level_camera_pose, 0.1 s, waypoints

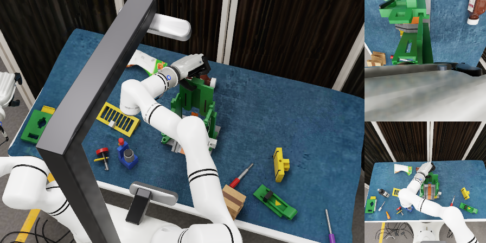R 45 1228 842, 28 96 -9, 35 -1 94, 21, tips -14 80 138, -25 119 137, -27 81 80, -45 84 77, -63 89 72. L -507 1231 810, 24 89 40, 9 -43 90, 47, tips 12 71 142, 25 134 141, 30 85 81, 49 88 78, 67 93 74. Camera 1502, 0 87 50, 100 0 0
R511807460528596491535499594021t500500500i500500500m500500500r500500500l500500500 L373808453524589540509457590047t500500500i500500500m500500500r500500500l500500500

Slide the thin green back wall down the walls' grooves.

R511811460527596491535499593000i500499500 L373808453524588540509457590051t500501500
